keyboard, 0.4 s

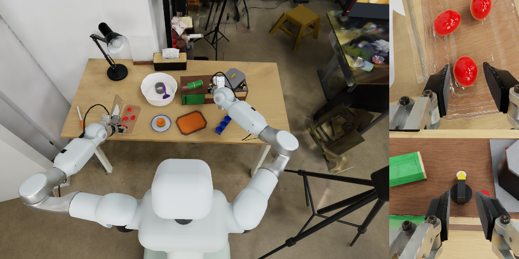R 124 1081 915, -10 64 76, 99 1 13, 30. L -414 1221 713, 17 79 59, 96 -1 -27, 35. Camera 1243, 1 87 50, 100 -2 0

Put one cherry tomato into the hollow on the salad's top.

L> x9
